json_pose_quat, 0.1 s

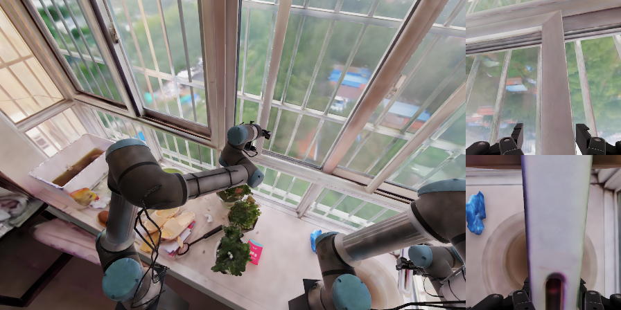R 157 -811 395, 5 1 -100, -34 -94 -3, 51. L 688 -107 764, 74 -45 -50, 52 86 0, 64. Camera -112 27 1431, 67 2 -74, 6 -100 3
{"right": {"position": [0.157, -0.811, 0.395], "rotation": [0.009, -0.985, 0.172, -0.023], "gripper": 0.051}, "left": {"position": [0.688, -0.107, 0.764], "rotation": [0.481, 0.233, 0.835, -0.134], "gripper": 0.064}}

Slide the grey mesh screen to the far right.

{"right": {"position": [0.150, -0.804, 0.376], "rotation": [0.017, -0.985, 0.172, 0.002], "gripper": 0.011}, "left": {"position": [0.679, -0.131, 0.763], "rotation": [0.480, 0.234, 0.835, -0.134], "gripper": 0.063}}
